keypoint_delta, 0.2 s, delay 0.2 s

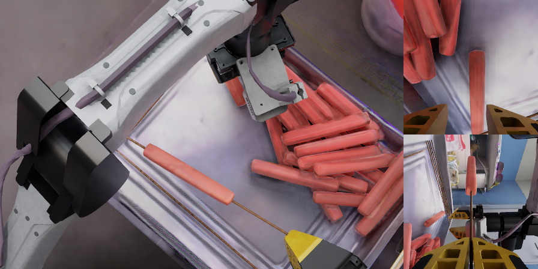R 105 620 40, -69 0 72, 0 -100 1, 1. L 54 678 279, 2 100 -1, -91 2 -41, 31. Camera 1001, 0 97 26, 100 0 0

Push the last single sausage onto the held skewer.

R500500500500496500500505500 L496515506499497493491501489
